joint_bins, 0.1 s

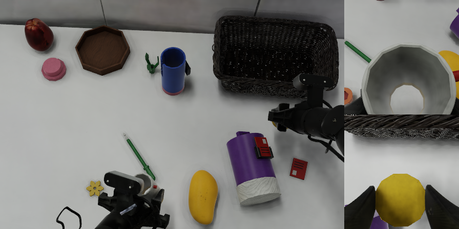R joints 3 103 -59 33 24 -25, 415 -240 103, 47 26 -85, 9 -97 -24, 51. L joints -70 90 -29 -83 -34 39, 220 48 110, 69 -32 -65, -28 -95 18, 48. Camera 16 -16 951, 41 3 -91, 7 -100 0

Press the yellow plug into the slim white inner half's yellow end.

130 127 127 134 131 132 102 127 125 128 129 125 122 93
